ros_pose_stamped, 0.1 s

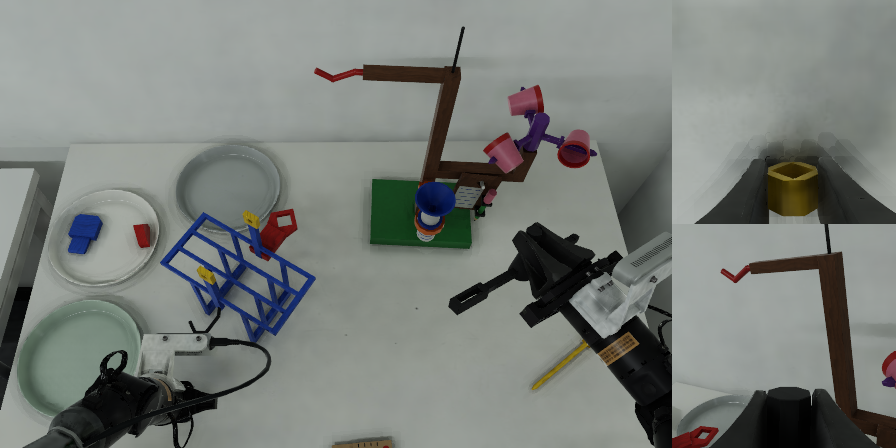R 307 -217 315, 85 53 1, 52 -83 -18, 16. L 201 239 16, 22 -1 -98, -1 -100 1, 19. Camera -12 5 912, 50 0 -87, 0 -100 0
right_pose: {position: {x: 0.3067, y: -0.2167, z: 0.3146}, orientation: {x: -0.690, y: -0.131, z: -0.664, w: 0.257}}
right_gripper: {position: 0.0157}
left_pose: {position: {x: 0.2008, y: 0.2385, z: 0.0159}, orientation: {x: 0.994, y: -0.004, z: 0.111, w: 0.005}}
left_gripper: {position: 0.0186}

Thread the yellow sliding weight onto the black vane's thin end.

right_pose: {position: {x: 0.3052, y: -0.2144, z: 0.3142}, orientation: {x: -0.689, y: -0.135, z: -0.664, w: 0.258}}
right_gripper: {position: 0.0008}
left_pose: {position: {x: 0.2016, y: 0.2381, z: 0.0186}, orientation: {x: 0.994, y: -0.005, z: 0.111, w: 0.006}}
left_gripper: {position: 0.0078}
